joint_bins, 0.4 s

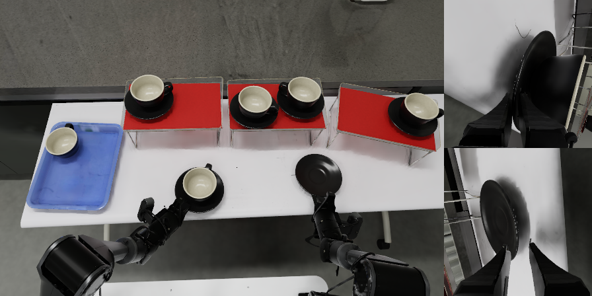R joints -10 88 -10 1 -38 91, 291 -348 44, 79 -16 -59, -58 12 -81, 22. L joints -37 103 -22 -1 -41 -91, 288 75 37, 66 -48 -58, 47 -34 82, 7. Camera 1 0 936, 48 -5 -88, -4 -100 3

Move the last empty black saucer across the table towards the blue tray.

126 132 126 125 126 129 59 123 88 115 128 181 129 0
